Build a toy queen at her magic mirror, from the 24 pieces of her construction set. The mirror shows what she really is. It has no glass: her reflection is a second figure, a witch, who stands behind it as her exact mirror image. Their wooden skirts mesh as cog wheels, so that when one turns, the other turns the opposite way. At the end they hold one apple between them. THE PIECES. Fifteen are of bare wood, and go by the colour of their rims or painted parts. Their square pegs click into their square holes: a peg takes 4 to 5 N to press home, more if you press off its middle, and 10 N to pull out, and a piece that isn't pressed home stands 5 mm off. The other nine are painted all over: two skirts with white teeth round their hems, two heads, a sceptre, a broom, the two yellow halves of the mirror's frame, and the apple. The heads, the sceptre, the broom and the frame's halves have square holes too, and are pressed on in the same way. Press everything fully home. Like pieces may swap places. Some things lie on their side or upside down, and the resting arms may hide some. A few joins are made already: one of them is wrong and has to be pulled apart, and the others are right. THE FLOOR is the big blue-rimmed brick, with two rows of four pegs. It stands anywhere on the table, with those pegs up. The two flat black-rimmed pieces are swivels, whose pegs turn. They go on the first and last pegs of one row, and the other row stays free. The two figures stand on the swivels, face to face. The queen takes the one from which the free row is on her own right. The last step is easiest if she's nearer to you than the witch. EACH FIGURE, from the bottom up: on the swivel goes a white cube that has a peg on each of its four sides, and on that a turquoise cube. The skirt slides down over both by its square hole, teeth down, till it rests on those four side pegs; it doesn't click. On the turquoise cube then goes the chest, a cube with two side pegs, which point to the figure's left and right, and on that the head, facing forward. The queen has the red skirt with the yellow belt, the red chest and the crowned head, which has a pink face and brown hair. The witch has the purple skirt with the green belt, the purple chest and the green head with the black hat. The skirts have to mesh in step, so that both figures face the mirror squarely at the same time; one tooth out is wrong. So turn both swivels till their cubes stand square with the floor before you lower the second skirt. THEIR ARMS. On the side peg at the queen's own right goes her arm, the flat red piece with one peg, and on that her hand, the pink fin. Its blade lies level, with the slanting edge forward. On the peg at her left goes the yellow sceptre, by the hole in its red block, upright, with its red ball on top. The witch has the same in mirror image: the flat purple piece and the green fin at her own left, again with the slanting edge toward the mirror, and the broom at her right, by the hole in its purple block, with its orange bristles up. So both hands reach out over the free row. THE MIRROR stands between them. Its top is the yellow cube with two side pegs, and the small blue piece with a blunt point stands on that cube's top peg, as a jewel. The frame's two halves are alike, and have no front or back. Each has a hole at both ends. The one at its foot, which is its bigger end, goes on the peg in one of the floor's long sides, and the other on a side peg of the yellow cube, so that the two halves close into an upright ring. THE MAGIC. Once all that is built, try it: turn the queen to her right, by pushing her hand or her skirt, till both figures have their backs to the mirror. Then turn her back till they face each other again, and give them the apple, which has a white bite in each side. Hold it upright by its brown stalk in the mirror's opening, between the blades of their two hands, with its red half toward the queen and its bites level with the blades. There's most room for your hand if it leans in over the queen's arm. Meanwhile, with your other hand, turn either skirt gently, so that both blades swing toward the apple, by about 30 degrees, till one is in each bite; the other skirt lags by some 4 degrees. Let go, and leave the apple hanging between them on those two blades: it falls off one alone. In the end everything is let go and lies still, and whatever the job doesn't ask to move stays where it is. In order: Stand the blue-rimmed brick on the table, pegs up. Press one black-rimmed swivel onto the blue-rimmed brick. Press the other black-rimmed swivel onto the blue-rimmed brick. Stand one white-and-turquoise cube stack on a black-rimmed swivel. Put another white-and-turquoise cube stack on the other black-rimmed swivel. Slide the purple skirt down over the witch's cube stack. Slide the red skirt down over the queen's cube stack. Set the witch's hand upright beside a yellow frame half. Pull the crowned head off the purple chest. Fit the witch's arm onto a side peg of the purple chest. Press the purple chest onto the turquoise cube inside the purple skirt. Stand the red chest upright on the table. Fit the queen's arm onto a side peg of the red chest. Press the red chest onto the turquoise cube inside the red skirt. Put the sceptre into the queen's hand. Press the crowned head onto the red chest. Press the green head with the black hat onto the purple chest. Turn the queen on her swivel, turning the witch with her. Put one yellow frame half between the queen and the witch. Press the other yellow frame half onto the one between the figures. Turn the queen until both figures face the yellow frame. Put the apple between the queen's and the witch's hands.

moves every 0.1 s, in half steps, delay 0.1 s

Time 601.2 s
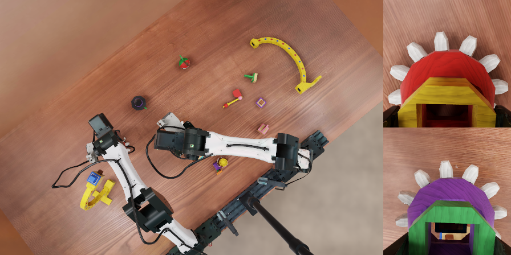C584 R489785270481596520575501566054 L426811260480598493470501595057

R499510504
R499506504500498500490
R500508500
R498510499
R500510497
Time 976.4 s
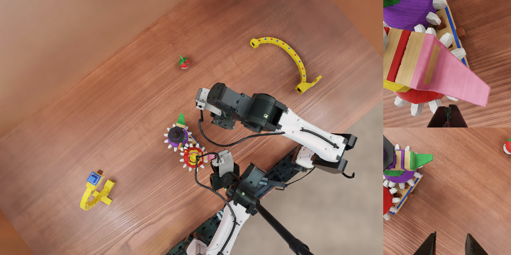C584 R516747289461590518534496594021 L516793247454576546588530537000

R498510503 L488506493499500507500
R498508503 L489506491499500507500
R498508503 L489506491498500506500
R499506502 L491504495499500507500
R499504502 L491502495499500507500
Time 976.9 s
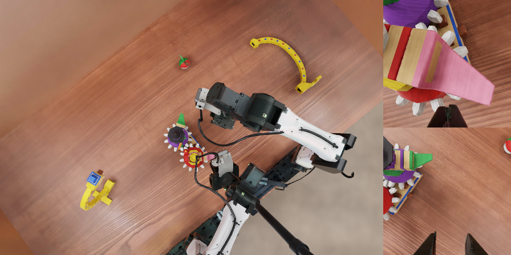C584 R516748289461590518534496594021 L516793246454576545587531537000

R499504502 L491502495499500507500
R499504502 L491502495
R499504502 L491504495501500506500
R499504502 L491502495
R500504500 L491502495
R499504502 L492500497
L492500497
L492500497
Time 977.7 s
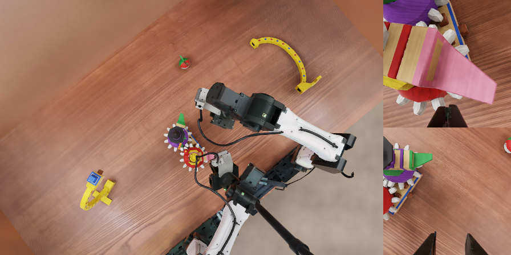C584 R516748289461590518534496594021 L516794246453576545587532537000

L500492513495502509500
L508484529491506511500
L511484541481510515500
L513482548473514515500
L511488541473516512500
L511492534475516506500
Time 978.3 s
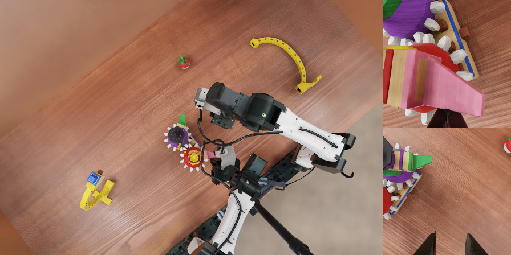C584 R516748289461591518534496594021 L516793251447577536585546526000

L512494527476514502500
L510494526477514500500
L509496527478514498500
L509496527477514497500
L508496526477514497500
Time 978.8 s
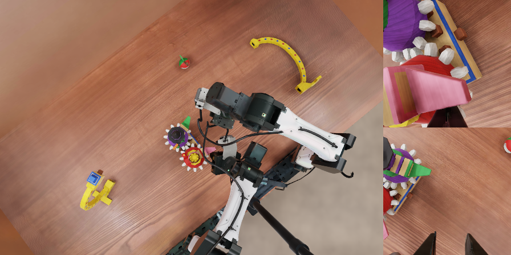C584 R516748289461591518534496594021 L516794255447580526584552511000

L510496526478516496500
L508496522481514495500
L508496519485512493500
L509494515492508494500
L509494512496504495500
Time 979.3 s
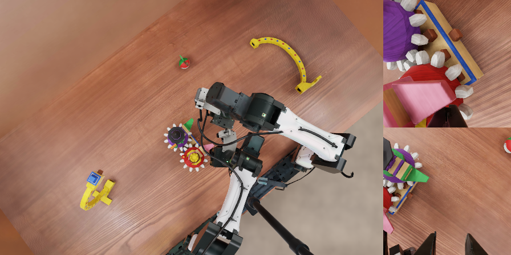C584 R516748289461591518534496594021 L516794257449583520585553499000

L506502502495502496500
L501510493493500499500
L501508493494500498500
L501508496
L501506496
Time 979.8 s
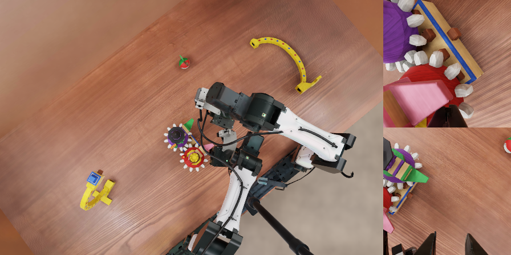C584 R516748289461591518534496594021 L516794257448584519585553497000

L501506496
L501506496
L502506497
L502506497
L502506497
L502504497
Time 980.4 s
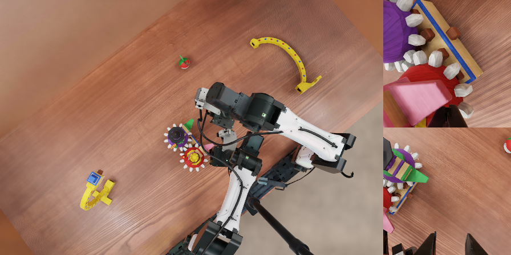C584 R516748289461591518534496594021 L516794257449584519585552497000

L501504498
L501504498
L501504498
L502504497
L501504498
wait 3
R518502509501502498500 L505486491507498498500
R535504520501506498500 L508470483518494496500
R559520541501512493500 L515456474525490497500
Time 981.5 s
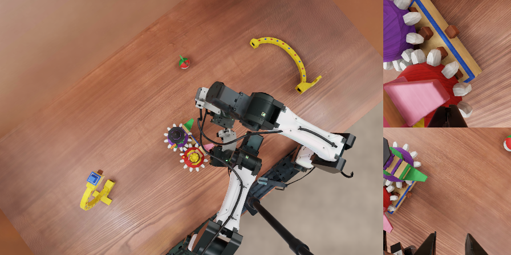C584 R517751291464592518536496593021 L515795256449584517585552497000

R577526555500516490500 L521440470532486497500
R595536566500518487500 L514440455532486497500
R600544573498518483500 L500448442528486499500
R604560575492518481500 L476466413521488499500
R601572579489518479500 L463482398518490499500
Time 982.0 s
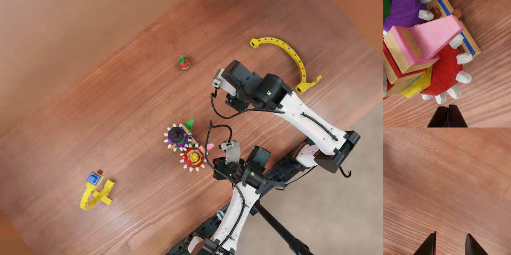C584 R537763307480596518553495585021 L517787245449583525586550508000

R601574579486516479529 L436494390515486494500
R599574577483516479529 L419500396513480487500
R597560583485514486514 L402496414514468475500
R593546592490514490500 L393496429514460465500
R594548591487514490500 L392490447518460461540
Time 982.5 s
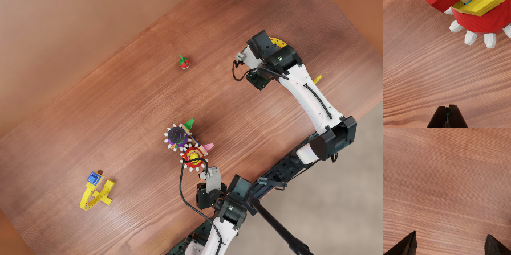C584 R560778324496600508568497573049 L499786224454586522587540528000

R591552591486514492500 L396490457519466462540
R594552594485514493500 L407488470527476468532
R598552592484516495500 L414490474528484474511
R600552590482516496500 L416490478532492482505
R601552589482516496500 L415488482536494490500
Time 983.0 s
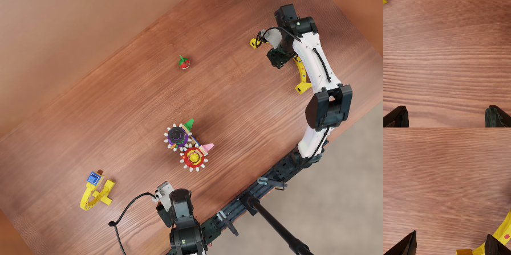C584 R582794343502600492580503559049 L473782216463588528576512564049

R590548583484514501500 L407484483540496501500
R584546575486512502500 L400480485544496512500
R564532558490508503500 L390482485543494523500
R546524546496506502500 L387488483538492529500
R519504528 L388488481530490536500
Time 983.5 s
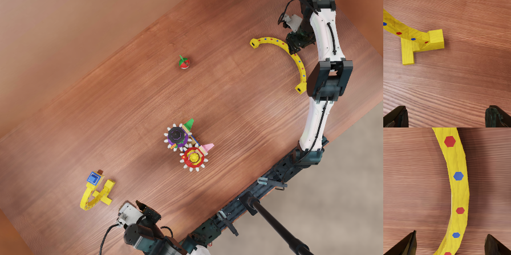C584 R600806355501598478588510547049 L444776209442570542559500581049

R504492518 L394490481522488540500
R496492502499494502500 L417498486514490534500
R495498494496494502500 L435504490509490527500
R496500495496496502500 L457508500505496516500
R496500495 L474514505501498508500
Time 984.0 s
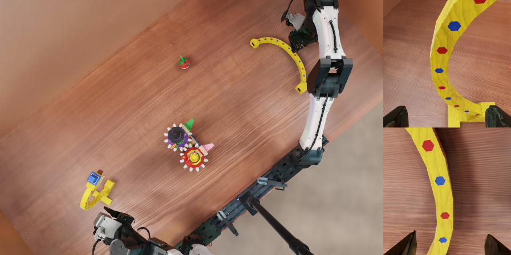C584 R601806356501598478588510547049 L422775205423548542550505587049

R496500495 L489510504
R496500495 L498504503
R496500495 L502498501
R496500495 L503494502
R495500496 L503494502
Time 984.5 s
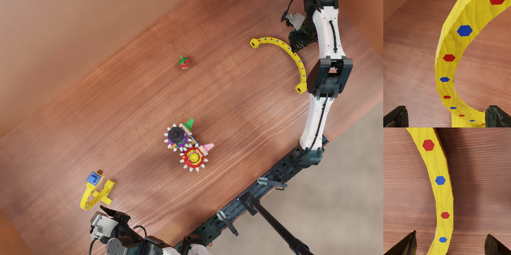C584 R601806356501597477588510547049 L421776206423548542550505587049

L502494501
L503494502
R496498502 L503494502
R498496503 L502494501
R498496503 L502494501
R498496503 L503494502
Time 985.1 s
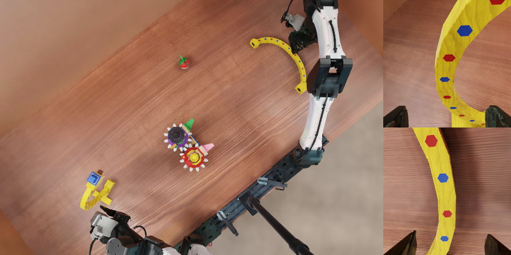C584 R601807355501597476587511548049 L421776206423548542550505587049

R496496505 L502494501
R496496505 L502494501
R496496505 L503494502
R496496505 L502494501
R496496505 L503494502
R496496505 L503494502
R496496505 L502494501
R496496505 L502494501
R496496505 L503494502
R496496505 L503494502
R496496505 L502494501
R496496505 L502494501
R498496506 L503494502
R498496506 L503494502
R499496504 L502494501
R499496504 L502494501
R499496504 L503494502
R499496504 L503494502
R497512498499498502500 L481492511501500506500
R496528492496498502500 L462492519502500507500
R496534489499498502500 L446496527502498507500
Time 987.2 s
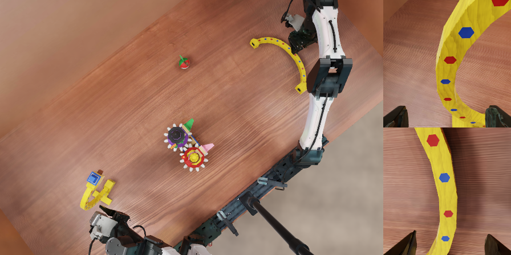C584 R601807355500597476587512548049 L419778206423548541549505587049

R497536485502498501500 L435488531504498511500
R498532483 L441478533503498512500
R498520486 L452482529504498508500
R498498493 L471478521504500508500
R497484498507498501500 L482472514505500509500
